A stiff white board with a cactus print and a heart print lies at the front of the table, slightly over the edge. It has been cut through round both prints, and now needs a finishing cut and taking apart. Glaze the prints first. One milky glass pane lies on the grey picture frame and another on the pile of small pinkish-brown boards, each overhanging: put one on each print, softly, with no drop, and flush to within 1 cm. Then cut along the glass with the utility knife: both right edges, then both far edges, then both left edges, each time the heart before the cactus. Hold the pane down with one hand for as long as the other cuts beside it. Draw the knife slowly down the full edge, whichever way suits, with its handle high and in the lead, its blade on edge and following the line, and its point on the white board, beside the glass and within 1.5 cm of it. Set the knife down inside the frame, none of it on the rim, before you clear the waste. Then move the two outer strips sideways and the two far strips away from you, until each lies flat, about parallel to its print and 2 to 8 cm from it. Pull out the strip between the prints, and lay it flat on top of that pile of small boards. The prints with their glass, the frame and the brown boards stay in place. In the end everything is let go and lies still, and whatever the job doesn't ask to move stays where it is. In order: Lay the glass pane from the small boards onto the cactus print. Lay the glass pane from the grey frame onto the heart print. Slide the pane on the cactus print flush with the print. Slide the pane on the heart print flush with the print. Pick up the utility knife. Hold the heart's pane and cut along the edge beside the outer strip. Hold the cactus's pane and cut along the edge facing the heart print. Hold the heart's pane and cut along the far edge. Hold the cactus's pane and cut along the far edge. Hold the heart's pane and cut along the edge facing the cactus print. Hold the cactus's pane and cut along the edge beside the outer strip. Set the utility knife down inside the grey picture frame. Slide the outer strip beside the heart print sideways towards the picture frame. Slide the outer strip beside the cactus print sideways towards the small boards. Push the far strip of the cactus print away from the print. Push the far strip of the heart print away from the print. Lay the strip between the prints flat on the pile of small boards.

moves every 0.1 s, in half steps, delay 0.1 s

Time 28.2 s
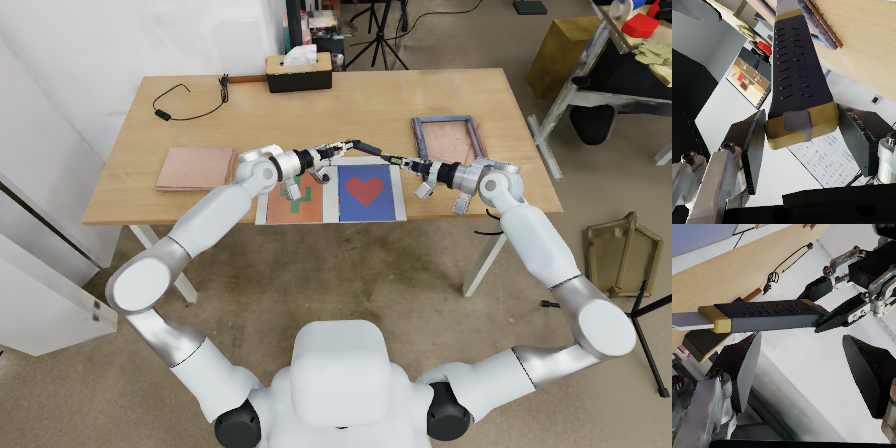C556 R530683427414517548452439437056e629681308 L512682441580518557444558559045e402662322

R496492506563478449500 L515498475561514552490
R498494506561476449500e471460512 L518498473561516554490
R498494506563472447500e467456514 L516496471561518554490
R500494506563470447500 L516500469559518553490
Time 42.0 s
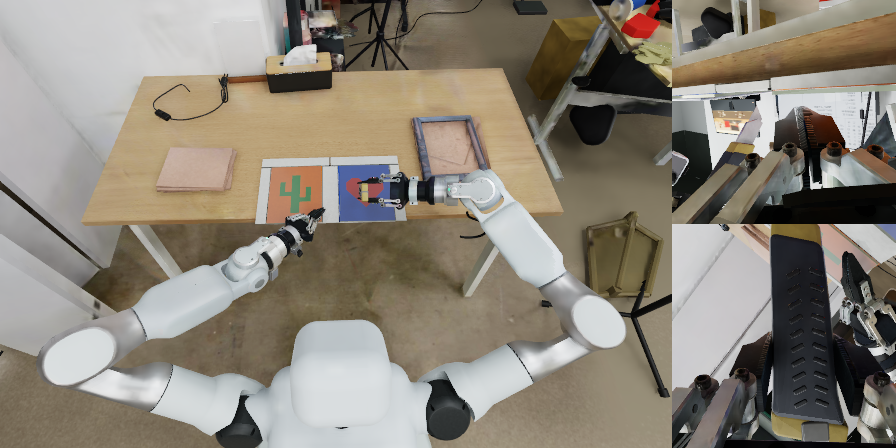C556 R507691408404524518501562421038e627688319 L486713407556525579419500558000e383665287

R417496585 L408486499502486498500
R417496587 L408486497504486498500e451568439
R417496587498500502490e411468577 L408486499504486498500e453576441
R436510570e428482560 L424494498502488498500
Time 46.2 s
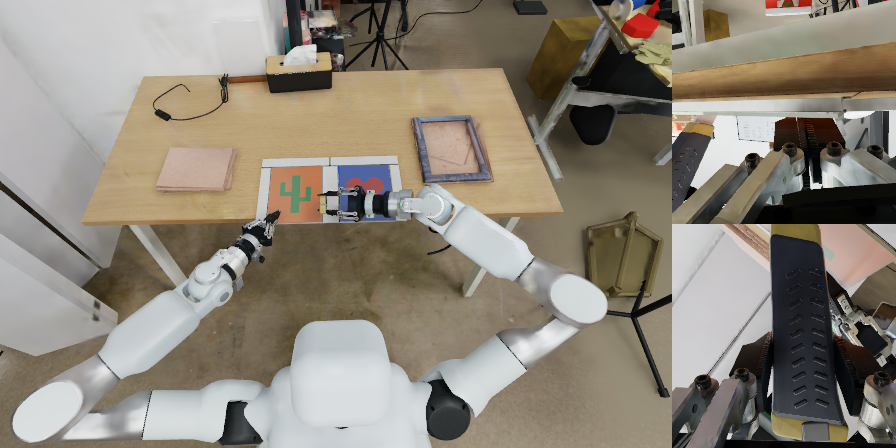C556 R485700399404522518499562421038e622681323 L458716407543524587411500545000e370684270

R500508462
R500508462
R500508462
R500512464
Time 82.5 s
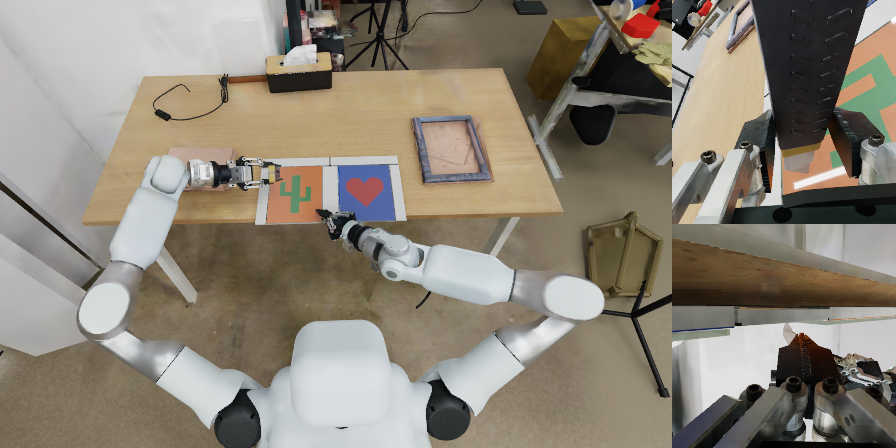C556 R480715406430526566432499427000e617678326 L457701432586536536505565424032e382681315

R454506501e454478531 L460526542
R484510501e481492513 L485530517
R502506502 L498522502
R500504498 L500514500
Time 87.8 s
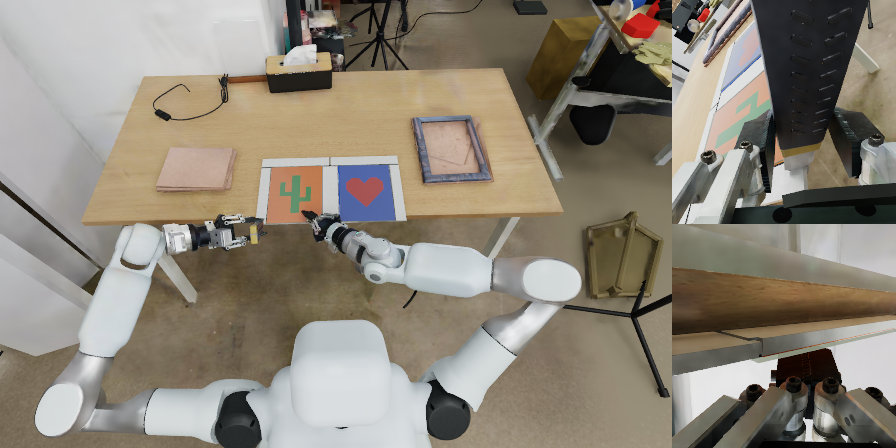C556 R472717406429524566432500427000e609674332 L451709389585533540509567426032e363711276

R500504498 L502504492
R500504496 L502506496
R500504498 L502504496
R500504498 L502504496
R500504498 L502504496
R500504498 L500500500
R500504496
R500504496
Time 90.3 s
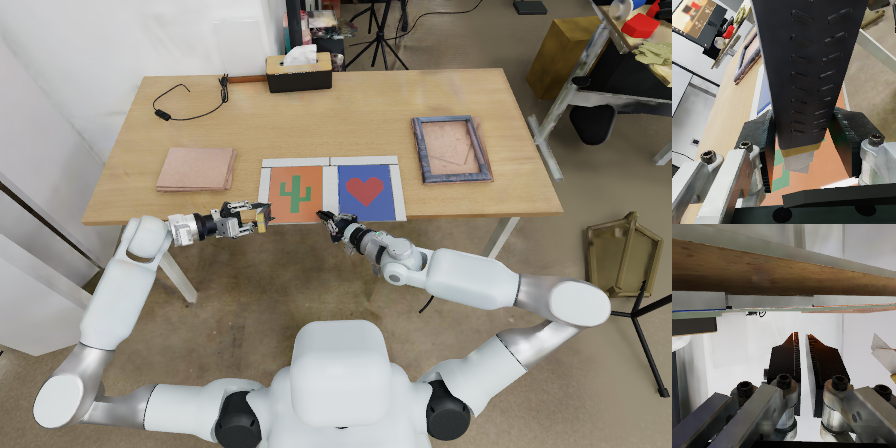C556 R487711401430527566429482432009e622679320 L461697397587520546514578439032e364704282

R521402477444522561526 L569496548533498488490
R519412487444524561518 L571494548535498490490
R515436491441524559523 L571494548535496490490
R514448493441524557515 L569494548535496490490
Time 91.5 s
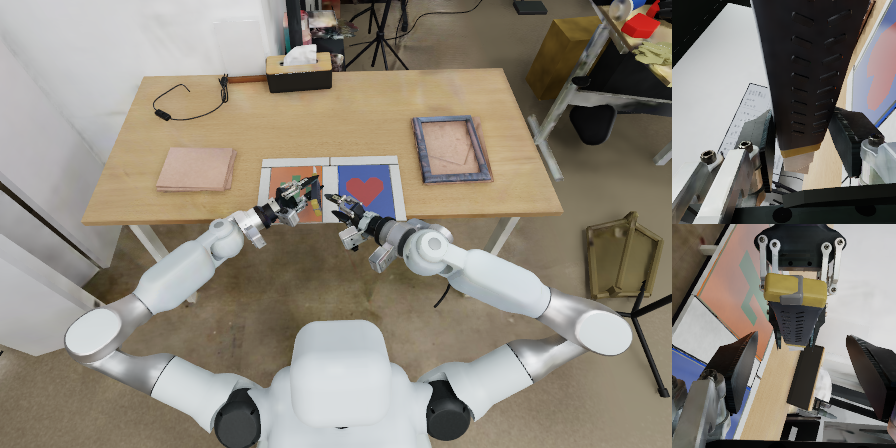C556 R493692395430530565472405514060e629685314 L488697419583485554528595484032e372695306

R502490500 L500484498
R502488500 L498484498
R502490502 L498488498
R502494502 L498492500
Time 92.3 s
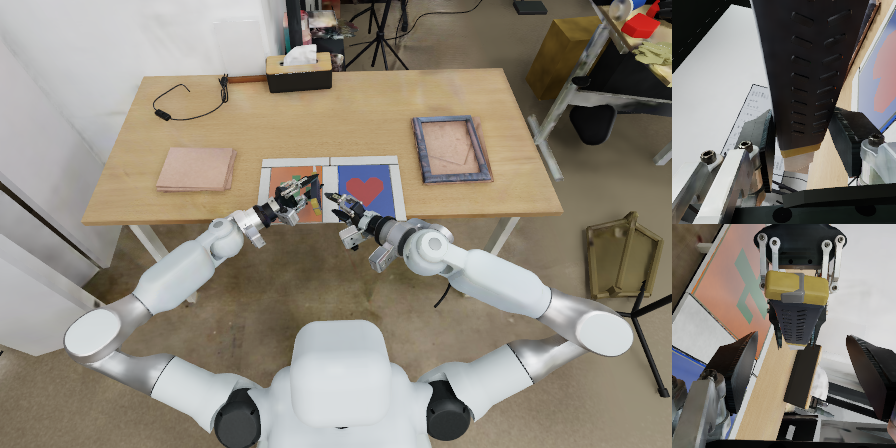C556 R493690396430529566472405513060e628684314 L488695418582483554529595485032e372695305

hold
R491504510
R481510517
R468522528
R462526536498498498500
R464524534
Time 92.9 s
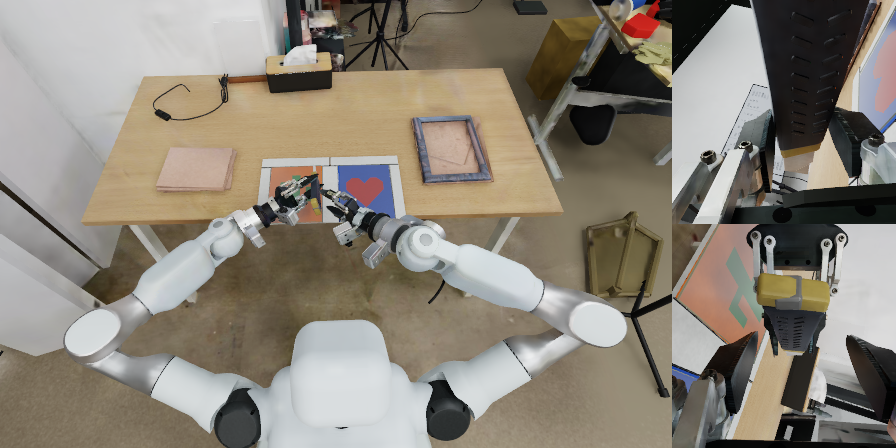C556 R488692401430529566472405512060e625682318 L488695419582483554529595485032e372695305

R470520530
R479514521
R487512513
R494506506500500500460
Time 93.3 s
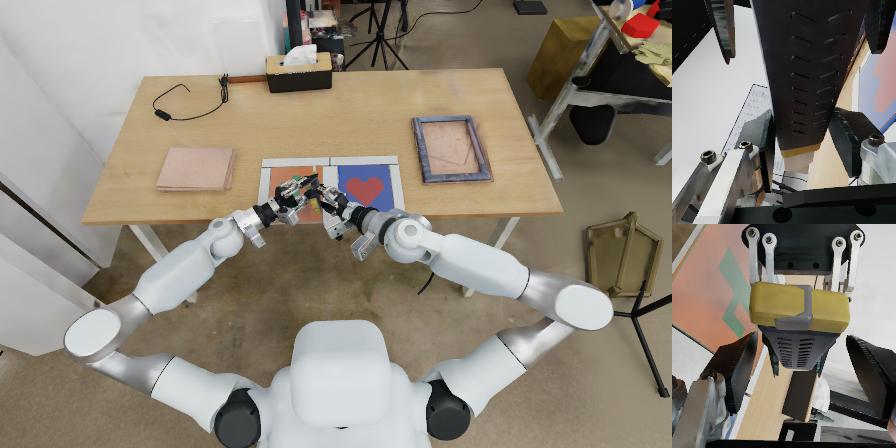C556 R484694405430529565472405512060e621680323 L488695419582483554529595485032e372695305

R498506502500500498460
R498506500500500498460
R498504498500500500464
R498504498500500500463
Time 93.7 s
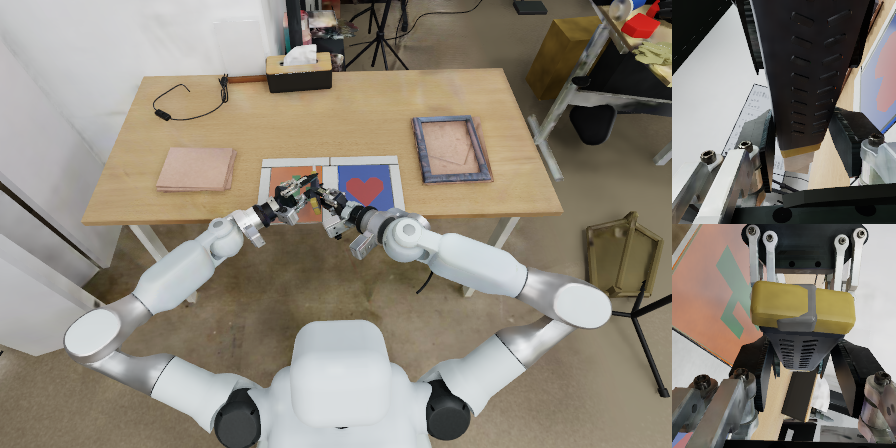C556 R483695405430529566472405512038e620680324 L488695419582483554529595486032e372695306

R498504500500500500463
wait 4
L502500498500502500525
L502500498500502500525
L500500500500500500522
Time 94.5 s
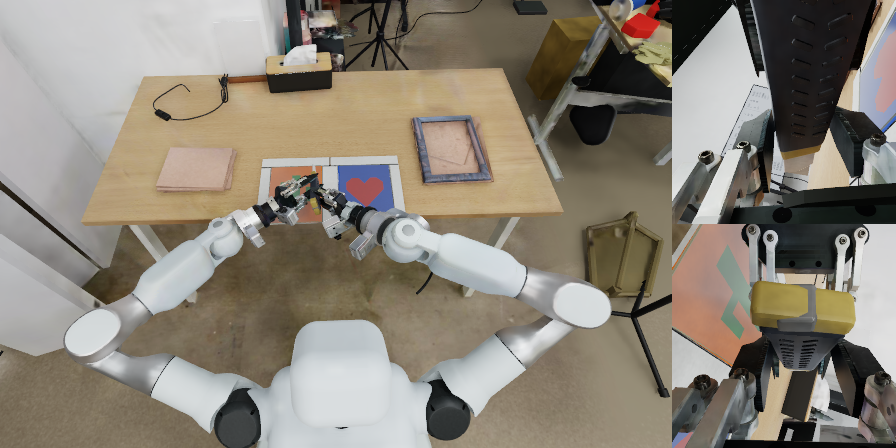C556 R483695406430529566472405512038e620680324 L488695418583483554529595485042e372695306

L498502502498498500507
hold
hold
L496498502
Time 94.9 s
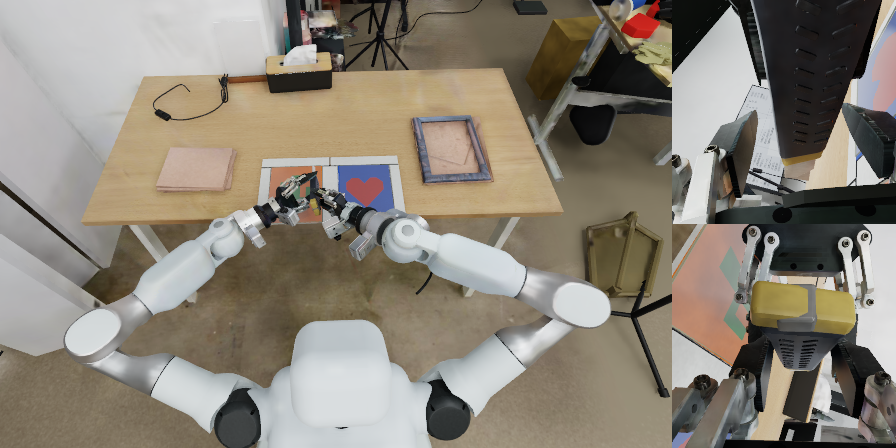C556 R483696405430529566472405512038e620680324 L488695418583483554529595485056e371695305

hold
L490500495
L482502491
R523500513500504492490 L471506480
R545502525501508486490 L465510474
R579500549501516478490 L460510472
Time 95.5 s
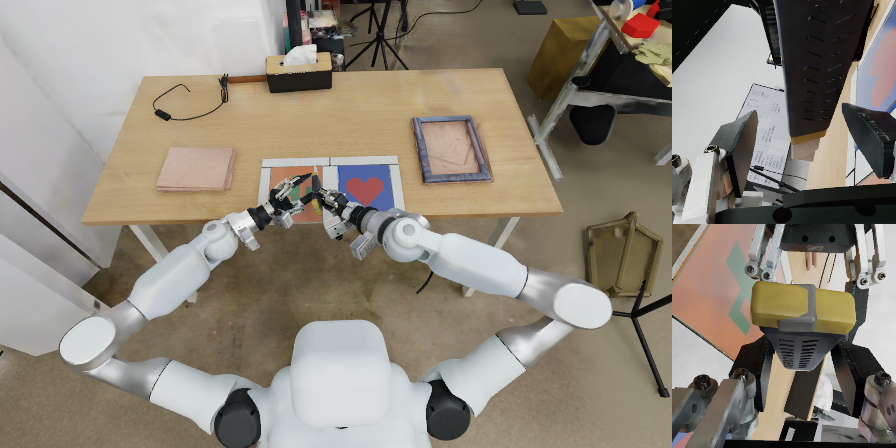C556 R486696406432532566468406513038e621679323 L483695416582483554529594485056e369697301

R601504562502520470490 L460510472
R608500568502520468490 L456514471502498504500
R608502568498518470490 L452516471504494508500
R608502568496518470490 L448516469505492510492
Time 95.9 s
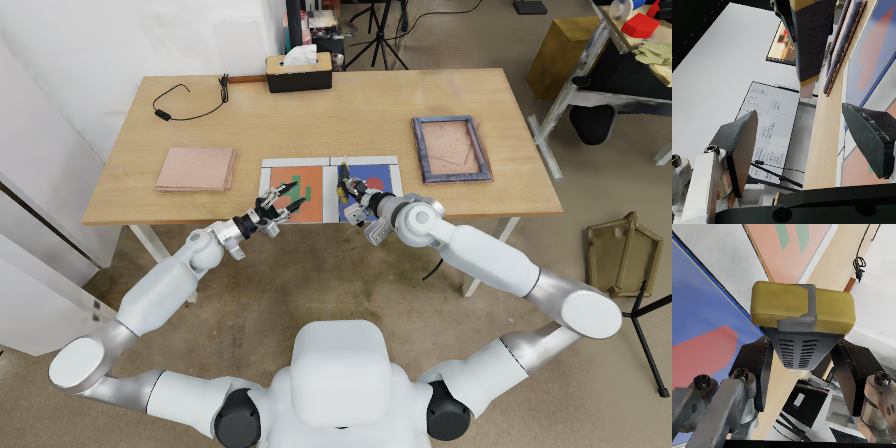C556 R508697419451546574448416518038e621676318 L472698410582485556526596487056e365704289

R608502568496518470490 L446516471505492510492
R608502566496516470490 L446516471505492510490
R610502566496512470490 L446516471505492512494
R611500564496506466490 L448516469503492512492
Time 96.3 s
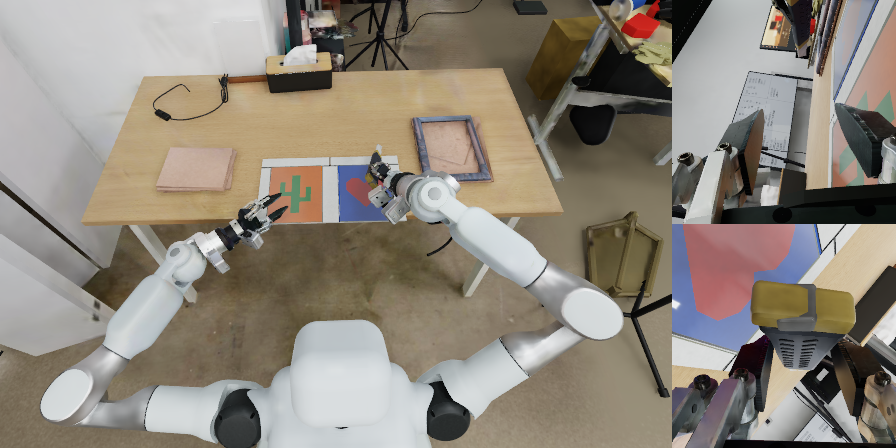C556 R529699432471557576432431526038e619672317 L460703404579490561518598492045e363714276

R613500562498504464490e482478499 L448512471505492510494
R613498562500498462490e486482499 L448512471505494510491
R615500561500494460490 L446514471503494512494
R617500561500490458490 L444512471505492512492
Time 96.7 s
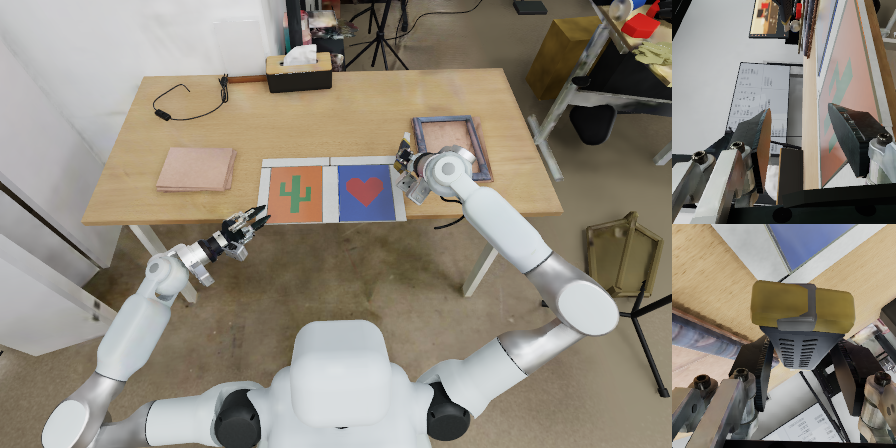C556 R551698444486564576415453523038e617669318 L448706398576496565510599495036e363725265

R615502559500488458490 L446510471505492512494
R615502559500488458490 L449514473503494512492
R613502558498486458490 L451516475505494510495
R605510554494486462490 L469526486504494506500
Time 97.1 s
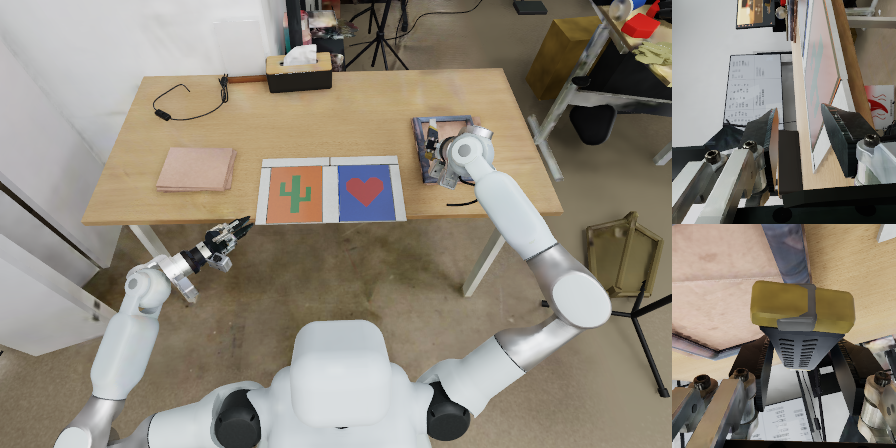C556 R571698454496566575403479513038e614667319 L439709393573500568502600498028e365733257

R601516552494488464490e412410489 L486534495502496504500
R571530528497496476490e431424484 L504538500
R556538507499504486490e471468488 L508538504
R528540502 L508528502
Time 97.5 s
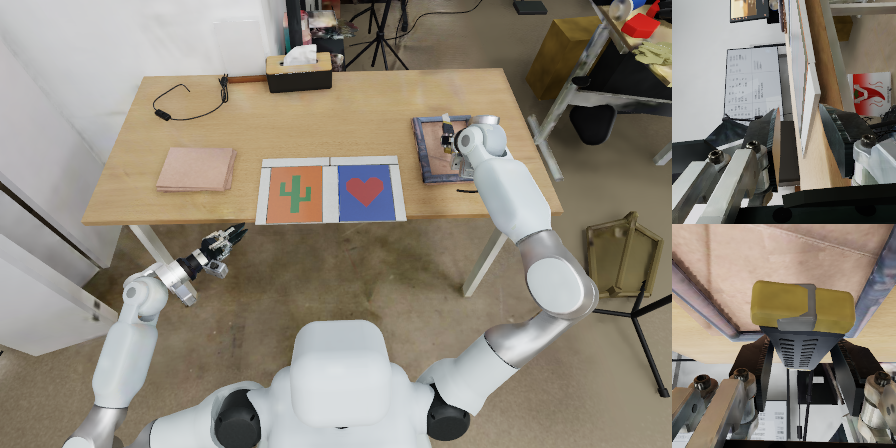C556 R587704462504567574400499507038e604658319 L436716393571501570499600500027e367736253

R502530498 L506518500
R500512500 L504508500
R502506500e492492498 L504506498
R504504500e492492498 L504504498
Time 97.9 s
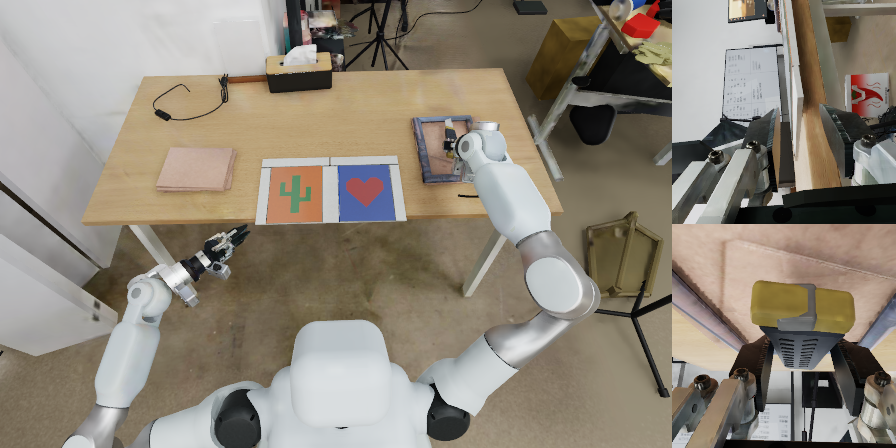C556 R587707462504568573400499507038e604658319 L436718393572501570499600500027e367736253

L502504498
L502502500
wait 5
R500508500500500498507
R500516500
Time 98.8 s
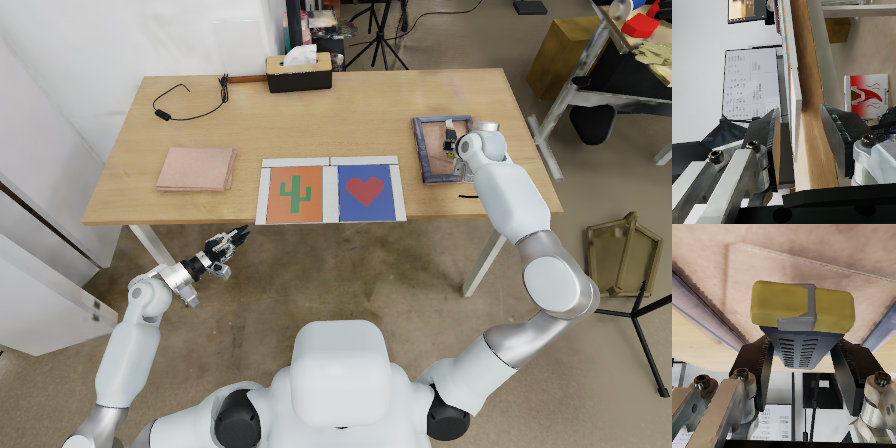C556 R587708462505568573400500507038e603657319 L436718393572501570499600499027e367736253

R500530500500502500500
R502538500e492492500
R502540498e488490499
R502528496
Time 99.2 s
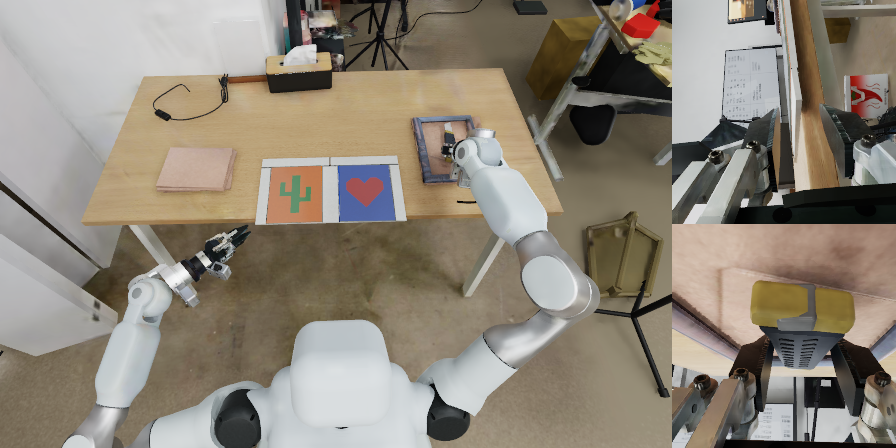C556 R587713463506567574400500508038e603657319 L436718393572501570499600499027e367736253

R500514498
R500510498
R502504500e492492498
Re490492497
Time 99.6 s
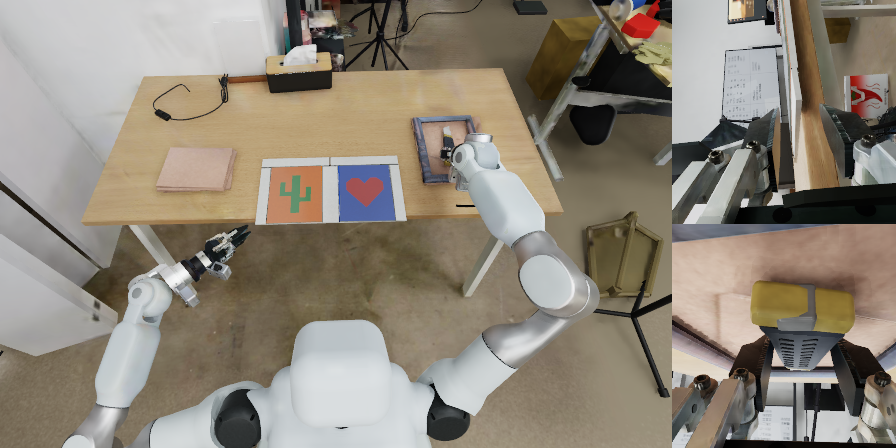C556 R587716462506568573400500508038e602656319 L436718393572501570499600499027e367736253

hold
hold
hold
hold
R500500500502500500519
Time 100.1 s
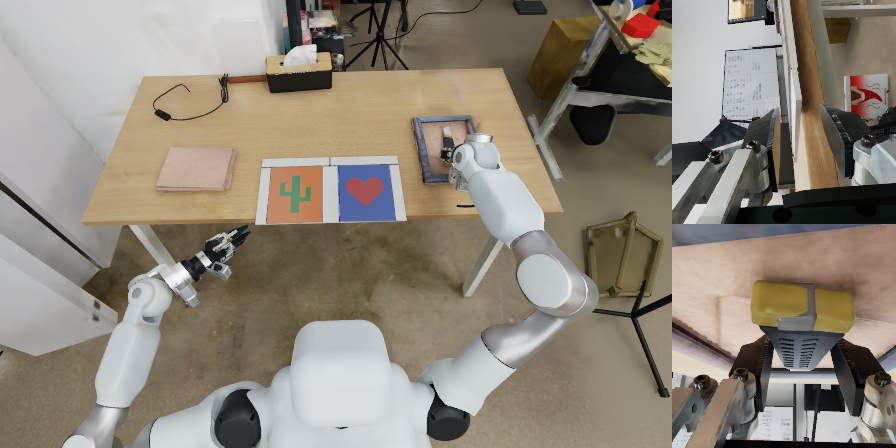C556 R587716462506568573400500508038e601655319 L436718393572501570499600499027e367736253

R500500500502500500519
R500504498500500500514
R500504498
R500504498
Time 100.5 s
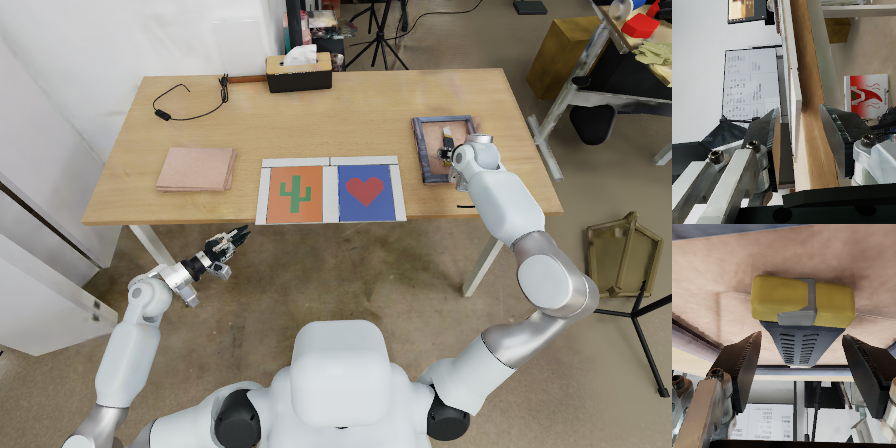C556 R587715462506567574400500508056e601655319 L436718393572501570499600499027e367736253

hold
hold
R502480496
R501462490
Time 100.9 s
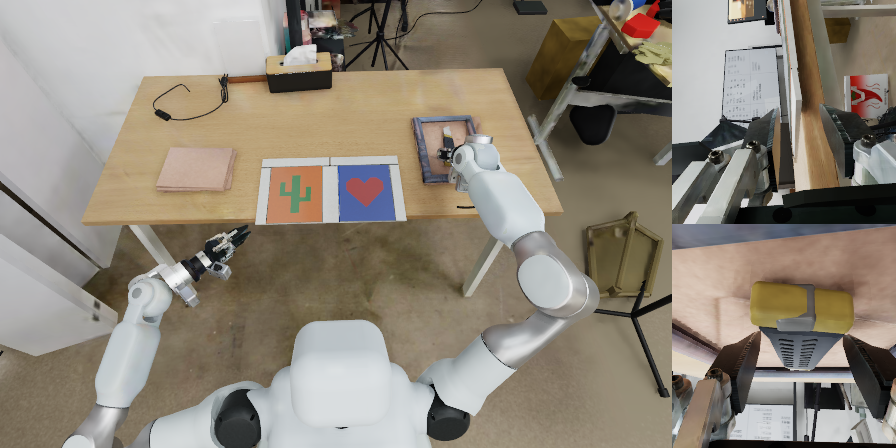C556 R587716462506567574400500508056e601655318 L436718393572501570499600499027e367736253

R494436472506502506500
R485424453511502515500e512476435
R470454434518500529494e547496409
R460492422522500539494
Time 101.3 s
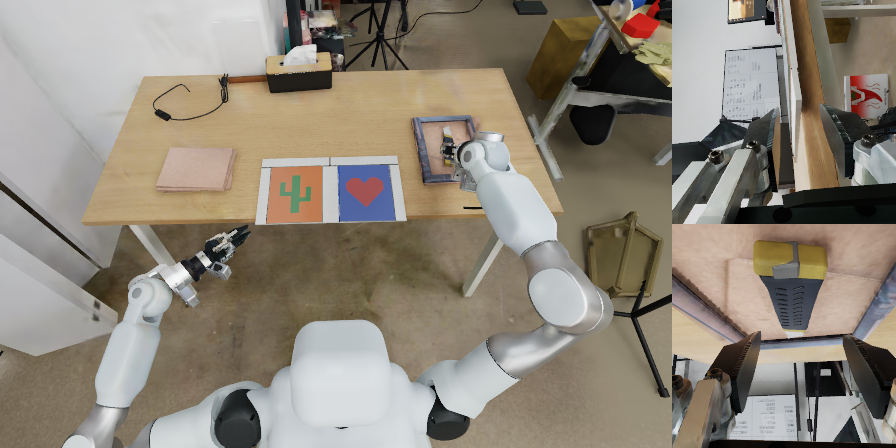C556 R584701454499560580401487509055e607655306 L436718393572501570499600499027e367736253

R455520411515496547492
R447516411515494549494
R449508415513492553492
R445512413509488555494
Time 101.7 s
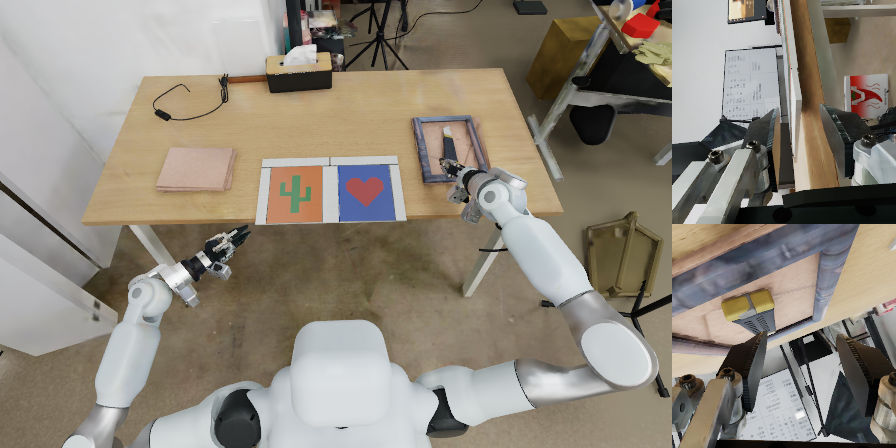C556 R576704436478547586412452503046e625669288 L436718393572501570499600499027e367736253

R451508415507488556492
R447506415503486558495
R458504424499486554493
R467502450498488534495e529614486
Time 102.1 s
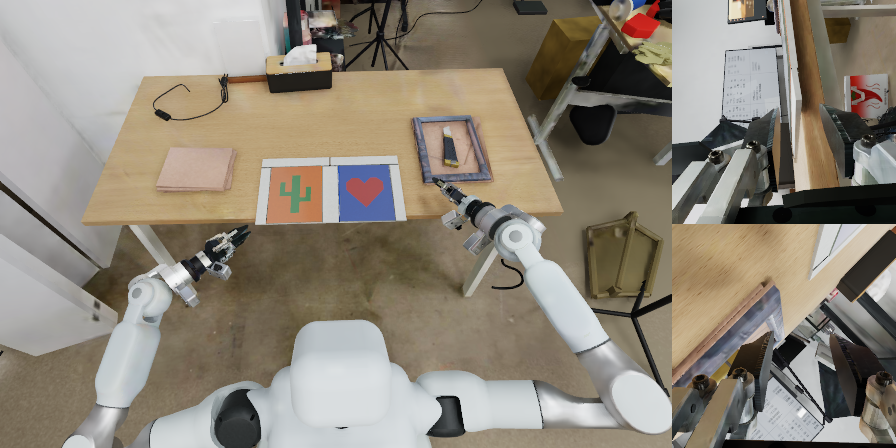C556 R568705420455531584439421495038e639693276 L436718393572501570499600499027e367736253

R463500448498486538500e502526456
R458500430493482552494
R465512418487480557495
R466520420481478555492
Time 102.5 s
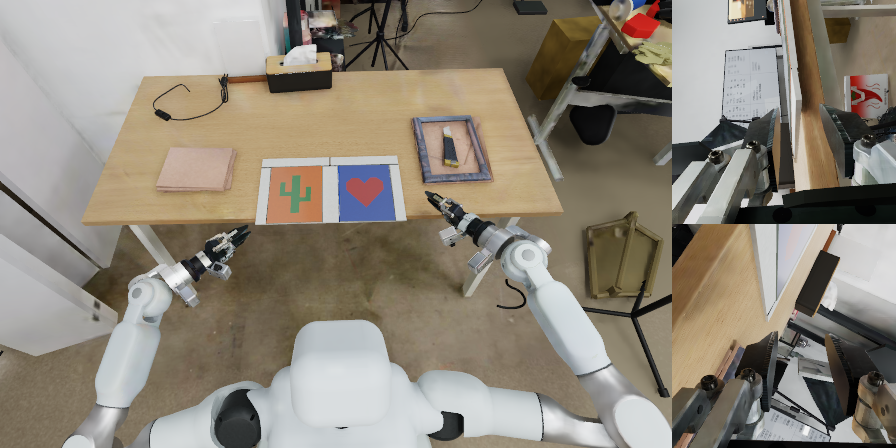C556 R560704409438517577465407492032e640700268 L436718393572501570499600499027e367736253

R464524422477474555494
R475550452484482535500
R487578483491492516500
R488564493496496506500
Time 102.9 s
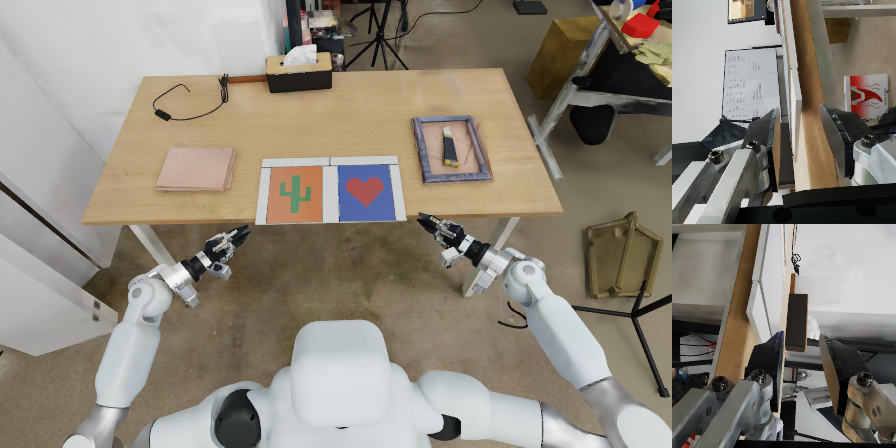C556 R553713396424503565497400501025e638697262 L436718393572501570499600499027e367736253

R494544498
R498518502
R500508502
hold
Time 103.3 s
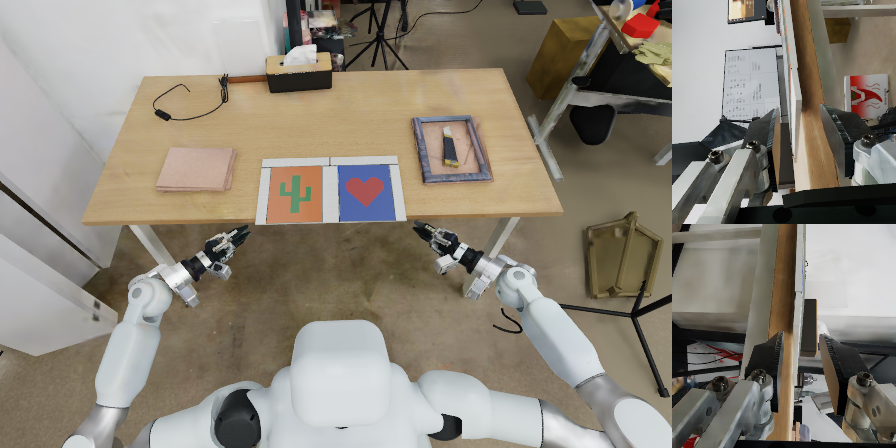C556 R552718396424503565498400502025e639698264 L436718393572501570499600499027e367736253

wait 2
R490502507 L508502508
R479502517 L517502517
R466502526 L528502530
R458500534 L534502536
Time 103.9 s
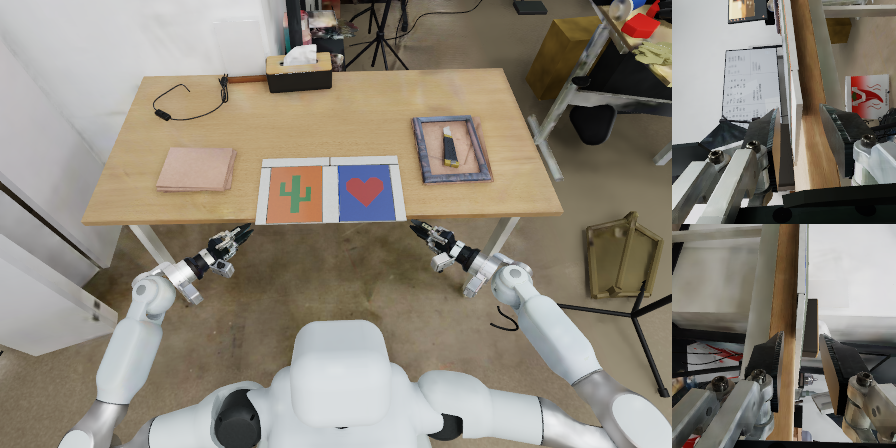C556 R549719399424503565497400502025e640702268 L440718396572501570500600499027e365733257

R466498526 L526502528
R481496517 L515502519
R493498510500502500475 L503500510500500500474
R500500504500502500475 L500500504500500500474
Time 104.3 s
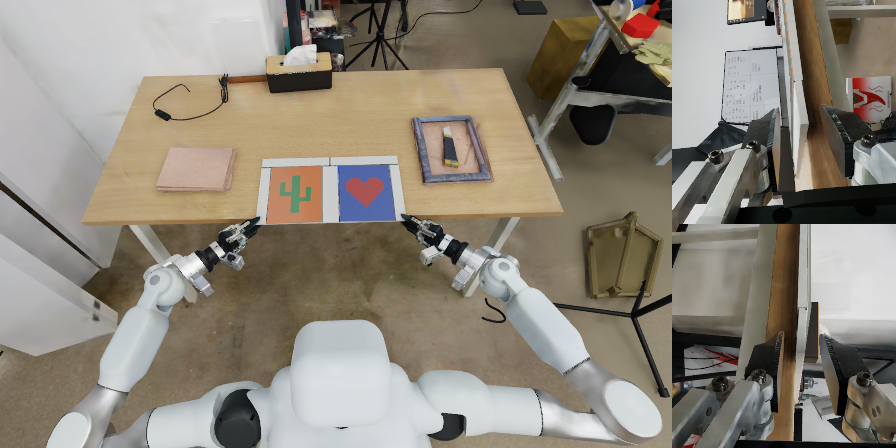C556 R544719403424503565498400502016e642708274 L444718400572501569499600499016e364728262

R500500500500500500486 L496500502500500500485
hold
hold
hold
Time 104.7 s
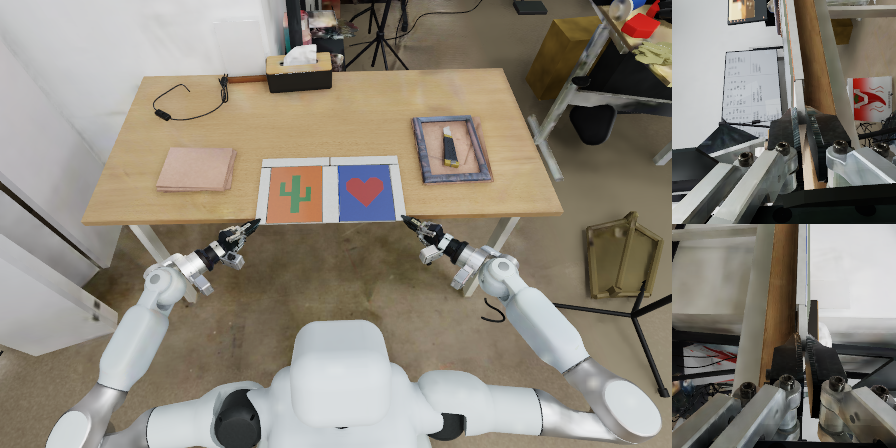C556 R544719404424503565498400502005e642708274 L444718401572501569500600499005e364727262

R508500498 L490502501
R518500499 L480502501
R534502502 L466500500
R546502505 L454500499
R548500507 L452498501
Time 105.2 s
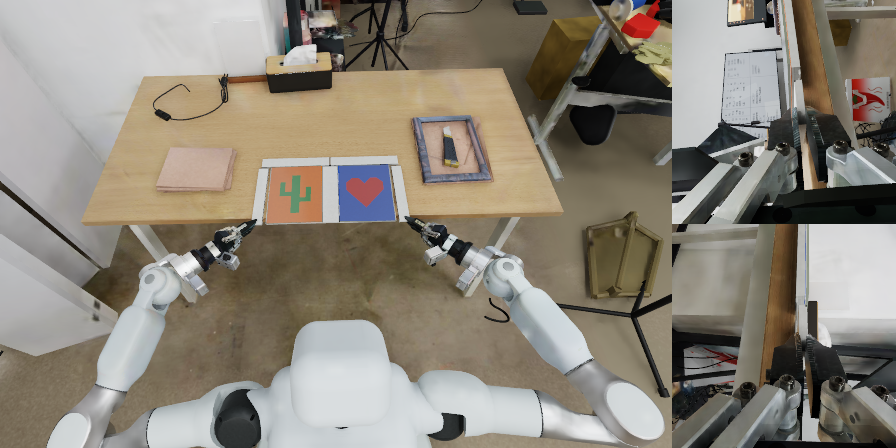C556 R549718403423503564498400502005e641706272 L439719400573501569499600499005e364728261

R546500507 L454498501
R534502504 L466498502
R524502503 L476498503
R512502503 L488498501
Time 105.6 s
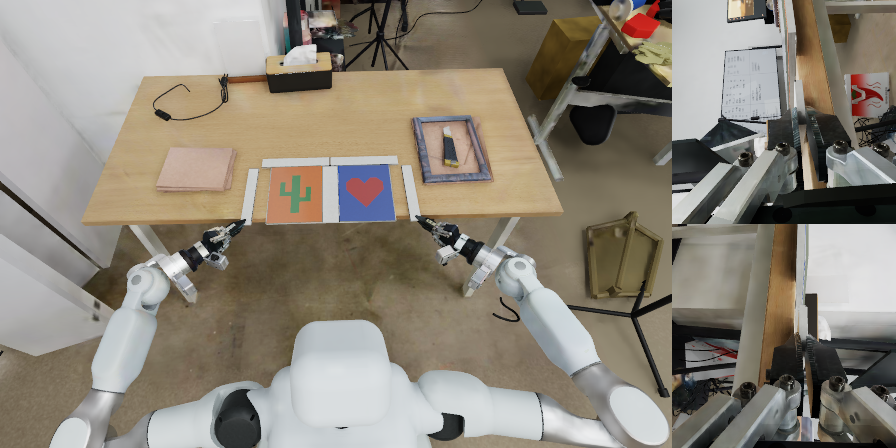C556 R555718403424503564498400502005e641703270 L433718400573501569499600499005e364730259

R508502504 L492498500
R504500502 L496500500
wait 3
R502502502500500498516 L498500500500500500517
R502502502500500498516 L498500500500500500517
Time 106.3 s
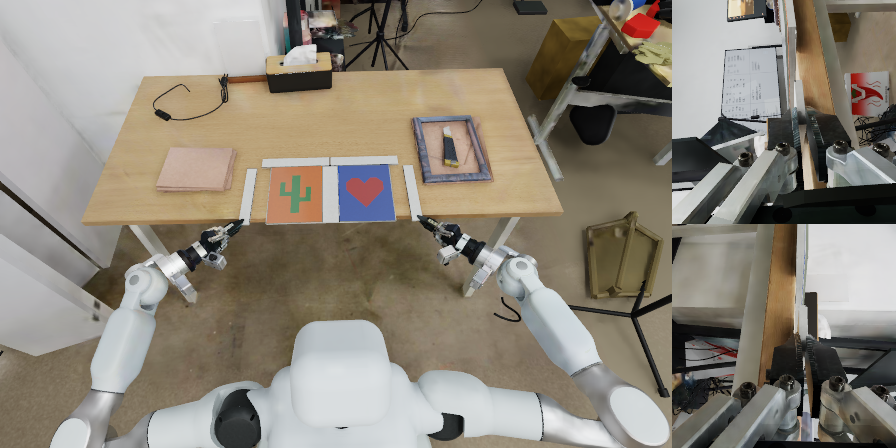C556 R556719403424503565497400502007e641703270 L432718400572501569499600499007e364730259

R502498500500500500513 L500498500500500500513
hold
hold
hold
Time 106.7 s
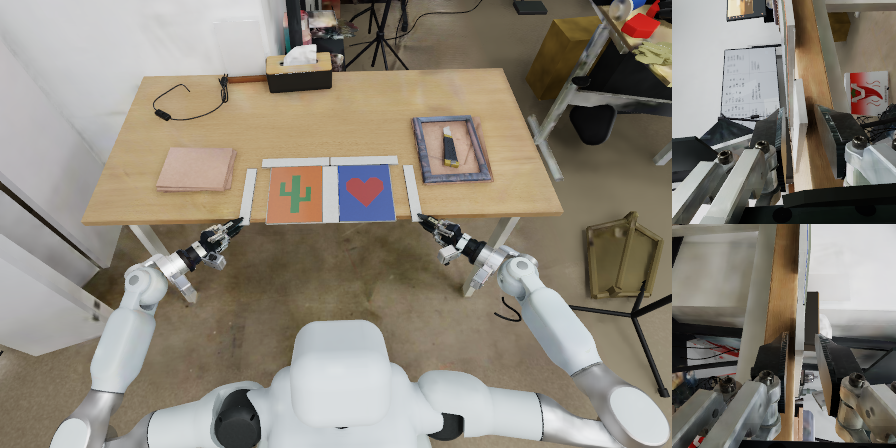C556 R556719403424503565497400502020e640702269 L432719400572501569499600499020e364731259

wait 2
R511500485 L489500483
R522500469 L480500469
R528478464491502489495 L474472460491500510495
R526452461481500479495 L478446459481500521495
R506432498478504469491 L494428500476494529491
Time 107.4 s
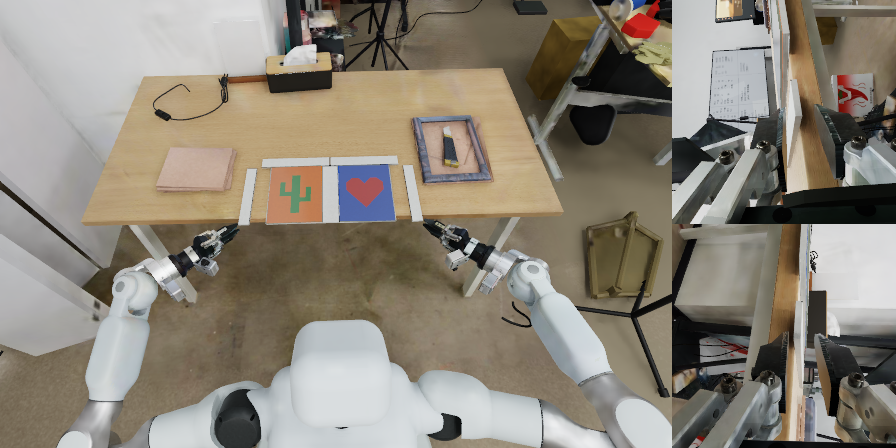C556 R561714396424514564490401510017e638694265 L427715393572512568492599490017e365730259

R490440541472512462493 L512436543470488534494
R466458578474518468495 L529464582470482530495
R454482604477522475500e487438625 L532486608475476525500
R448502613473524476500e439374627 L534510614473474522500
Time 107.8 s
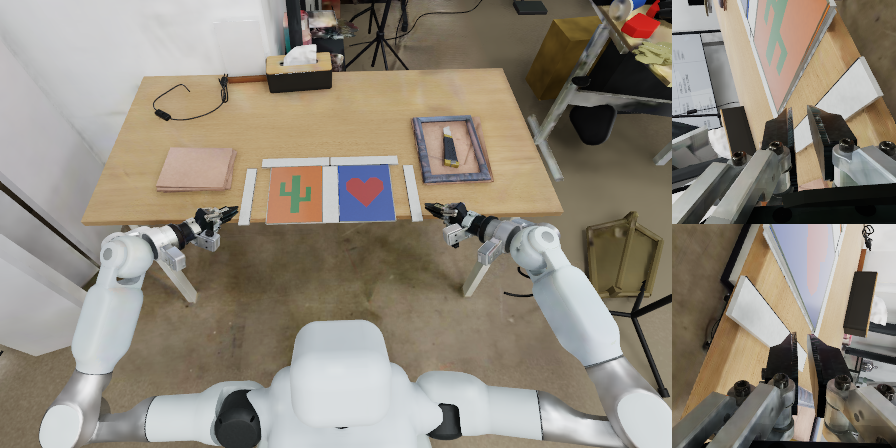C556 R557708410440543567472410533008e631680275 L432707408557541571475591467008e364712277

R447506617471526476500 L533510616471472522500
R449506617471526476500 L531512616469472520500
R457510618469528478500 L531508618469472518500
R468514606475522483492 L520520607473476513493e586402611
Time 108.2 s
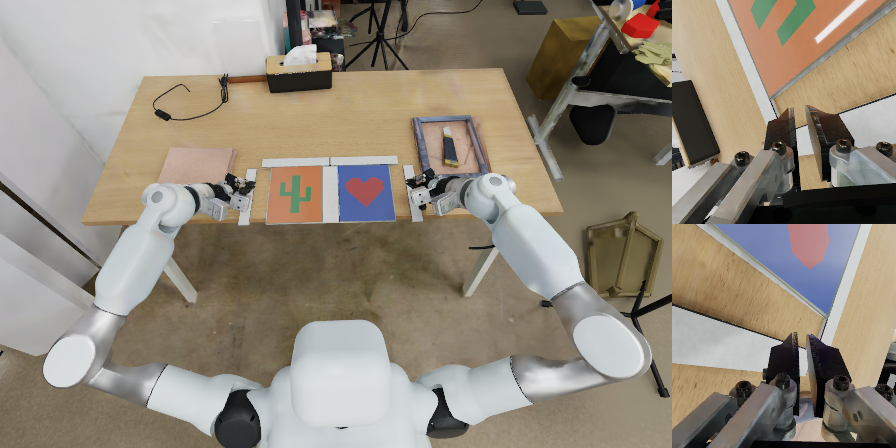C556 R548710430459564565467423555008e615658297 L439709428538562569470579446008e371690299

R477522593483518489492 L513528593479480509493e579434593
R492534566490512495500 L492540566488486505500
R498536540 L494542542496496502500
R505528522e505516524 L491536524
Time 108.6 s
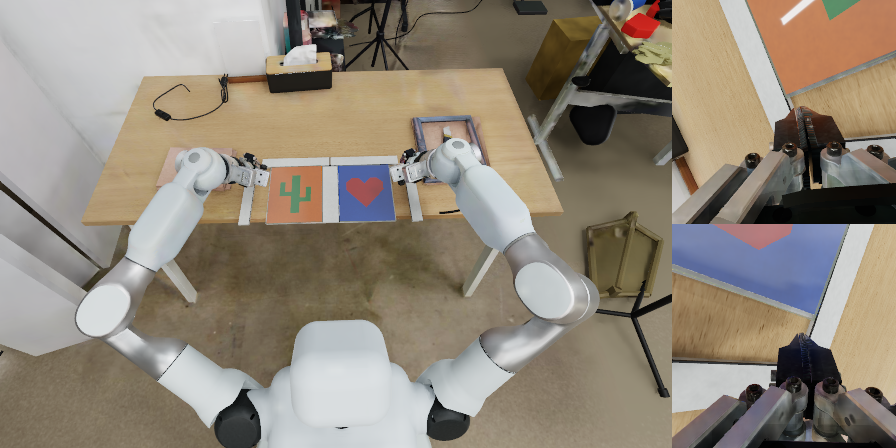C556 R543715446470574561468432566000e597651315 L443714443527572564473570434000e384678316

R503520512e507512516 L497526512
R500508506 L502510506
L500506504
L500504502
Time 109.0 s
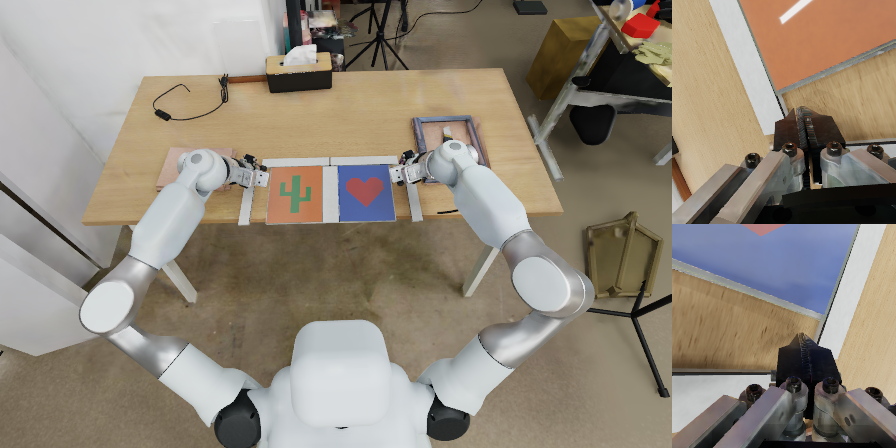C556 R543719448471574561468432567000e598653318 L442718446527572564473570433000e384679317

L500504502
L500504502
L500504502
hold
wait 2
